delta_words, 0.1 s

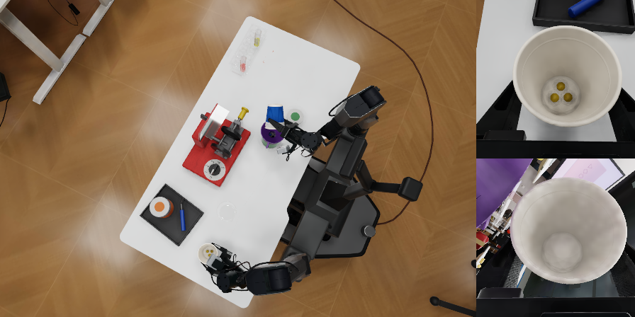R 138 1175 429, -76 14 64, -49 -77 -41, 71. L -123 1296 -79, -73 50 46, 53 -1 85, 71. Camera 1357, -1 97 23, 100 1 0

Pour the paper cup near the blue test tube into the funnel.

R right 0 close 2 L close 2
